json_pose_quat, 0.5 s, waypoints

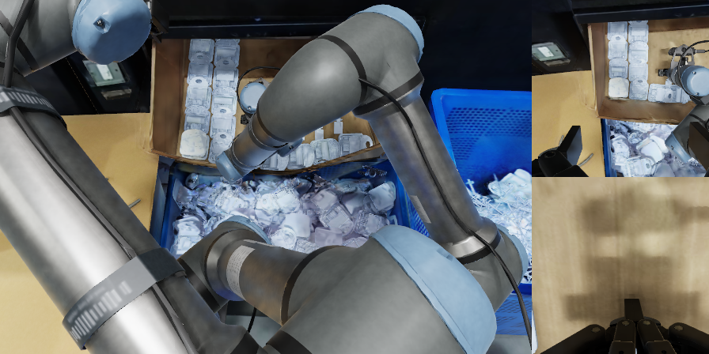R 660 101 -52, 48 0 -87, -3 -100 -2, 0. L 374 281 485, 52 3 -86, 1 -100 -3, 88. Camera -146 22 856, 55 5 -83, 5 -100 -3
{"right": {"position": [0.660, 0.101, -0.052], "rotation": [0.003, -0.968, 0.019, -0.250], "gripper": 0.000}, "left": {"position": [0.374, 0.281, 0.485], "rotation": [0.016, -0.963, 0.000, -0.268], "gripper": 0.088}}

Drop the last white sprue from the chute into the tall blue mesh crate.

{"right": {"position": [0.655, 0.101, -0.054], "gripper": 0.037}}
